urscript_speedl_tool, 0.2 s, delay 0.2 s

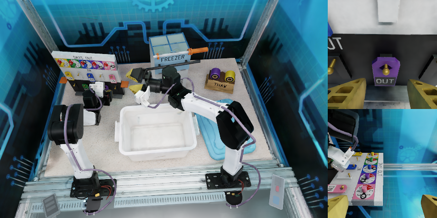R -141 642 539, -98 1 21, -1 -100 0, 73. L -325 868 658, 8 34 94, 100 -1 -8, 43. Camera 945, 0 85 53, 100 0 0

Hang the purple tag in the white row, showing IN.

speedl(in_tool([0.000, 0.000, 0.000, 0.00, 0.00, 0.00]), a=5) # right
rq_move(52) # right
speedl(in_tool([-0.001, -0.001, 0.031, 0.00, 0.00, 0.00]), a=5) # left
rq_move(133) # left
